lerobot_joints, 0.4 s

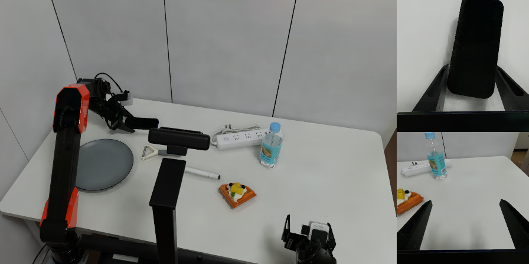R joints -1 1 -2 2 2 3, 123 -329 117, 99 0 -11, 0 -100 -5, 94. L joints 7 140 -115 52 -47 78, 473 294 17, 22 -68 -70, -95 -30 0, 61. Camera -412 -166 945, 69 16 -71, 22 -98 -1
{"right_j1.pos": -1.0, "right_j2.pos": 0.6, "right_j3.pos": -2.2, "right_j4.pos": 2.5, "right_j5.pos": 2.0, "right_j6.pos": 2.8, "right_grip.pos": 100, "left_j1.pos": 7.3, "left_j2.pos": 140.2, "left_j3.pos": -115.0, "left_j4.pos": 52.3, "left_j5.pos": -47.3, "left_j6.pos": 78.0, "left_grip.pos": 64}

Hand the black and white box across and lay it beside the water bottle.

{"right_j1.pos": 2.9, "right_j2.pos": 10.2, "right_j3.pos": -5.5, "right_j4.pos": 0.8, "right_j5.pos": 5.7, "right_j6.pos": -2.0, "right_grip.pos": 100, "left_j1.pos": 6.6, "left_j2.pos": 137.3, "left_j3.pos": -121.4, "left_j4.pos": 60.9, "left_j5.pos": -47.1, "left_j6.pos": 76.9, "left_grip.pos": 21}
